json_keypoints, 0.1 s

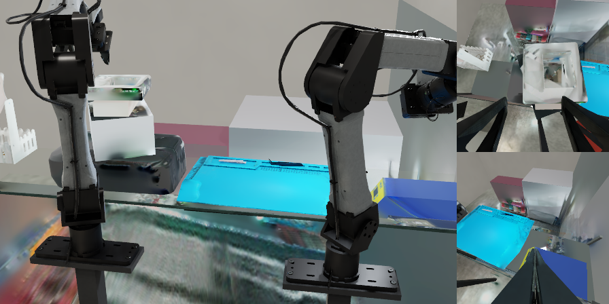R 302 -387 259, 81 28 -52, 32 -95 -1, 0. L 329 356 342, 61 9 -79, 15 -99 0, 78. Camera -841 -181 580, 92 16 -36, 17 -99 0
{"right": {"points": [205.2, -420.7, 321.3, 299.1, -377.5, 259.5, 305.6, -396.4, 259.4]}, "left": {"points": [255.3, 344.9, 436.6, 335.9, 308.0, 342.1, 321.2, 404.4, 342.3]}}

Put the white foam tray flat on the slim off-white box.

{"done": true}
